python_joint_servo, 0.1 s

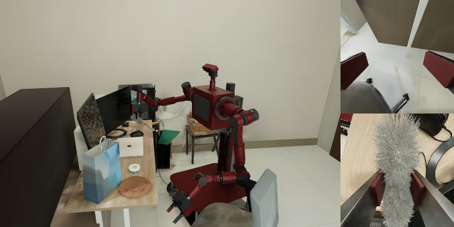R joints 156 -48 -106 -87 62 133 -82, 503 -490 96, 12 11 -99, 97 20 14, 31. L joints -79 -88 105 -102 17 46 -21, 563 420 -223, 74 1 -67, 0 -100 -1, 92. Torso joints 463. Base. Camera 1019 1424 866, -38 -86 -34, -91 40 0
right.servo_j([2.724, -0.837, -1.852, -1.512, 1.077, 2.321, -1.436])
right.gripper.move(0.031)
left.servo_j([-1.382, -1.541, 1.833, -1.784, 0.304, 0.801, -0.372])
left.gripper.move(0.092)
torso.move(0.463)
base.move(0.000, 0.000, 0.000)

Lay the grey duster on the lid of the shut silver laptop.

right.servo_j([2.751, -0.897, -1.820, -1.505, 1.023, 2.371, -1.440])
right.gripper.move(0.000)
base.move(0.000, 0.000, 0.002)
